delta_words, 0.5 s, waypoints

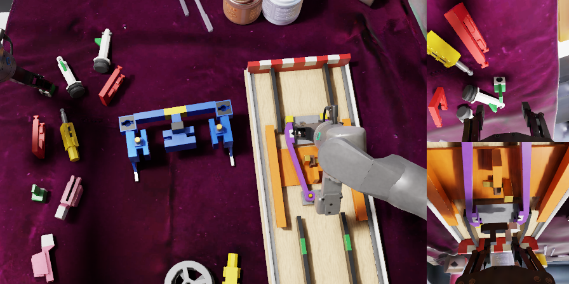R 192 1027 375, -5 87 50, -100 0 -10, 30. L -362 1025 467, 8 97 24, -95 0 31, 57. Camera 1113, 0 95 32, 100 0 0

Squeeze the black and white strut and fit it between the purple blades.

R right 3 down 8 away 1 tipaway 0 close 30 L open 1
